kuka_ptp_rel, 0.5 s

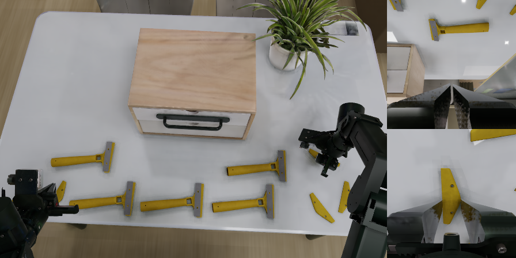R joints -19 156 117 -48 1 -79, 460 -411 24, -1 0 -100, -87 48 1, 29. L joints 19 72 21 11 15 12, 313 319 235, 75 0 -67, 0 100 1, 3. Camera 154 -14 969, 39 1 -92, 1 -100 -1

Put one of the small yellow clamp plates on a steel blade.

R: PTP_REL {A1 -0.04, A2 0.03, A3 -0.01, A4 0.08, A5 0.00, A6 -0.02}
R: GRIP(20.4)
L: GRIP(3.0)
